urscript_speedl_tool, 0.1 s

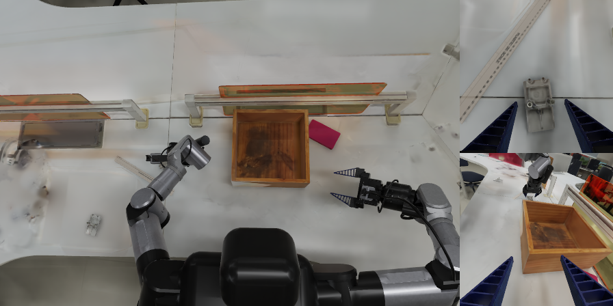R 294 1173 170, -91 34 26, 18 -24 95, 71. L -356 1373 301, -58 81 6, -5 -11 99, 73. Camera 1406, -6 97 24, 100 6 0

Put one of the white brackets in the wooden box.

speedl(in_tool([0.000, 0.000, 0.000, 0.00, 0.00, 0.00]), a=5) # right
rq_move(77) # right
speedl(in_tool([-0.007, 0.001, 0.047, 0.00, 0.00, 0.00]), a=5) # left
rq_move(92) # left
